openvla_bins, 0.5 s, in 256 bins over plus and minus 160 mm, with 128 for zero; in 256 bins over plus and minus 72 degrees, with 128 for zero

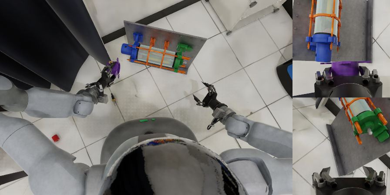R 278 -47 1021, -37 -58 73, 43 -80 -41, 83. L -163 -157 1014, 39 -66 64, -4 68 73, 68. Camera 1268, 0 -18 -98

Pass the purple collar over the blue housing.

128 128 128 128 128 128 222 136 65 128 132 128 136 72
